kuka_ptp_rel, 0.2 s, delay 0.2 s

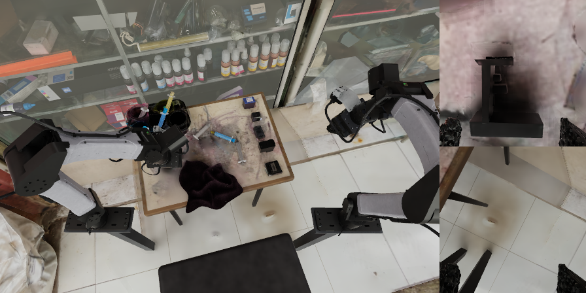R joints -2 73 63 -62 -15 -40, 269 -368 159, 30 24 -92, 63 -77 0, 69. L joints -54 91 46 -34 -17 -54, 207 195 20, 34 1 -94, 2 -100 0, 70. Camera -182 1 837, 48 1 -88, 0 -100 -1

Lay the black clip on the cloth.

R: PTP_REL {A1 0.04, A2 -0.13, A3 0.01, A4 0.25, A5 -0.16, A6 -0.06}
R: GRIP(68.9)
L: GRIP(66.9)
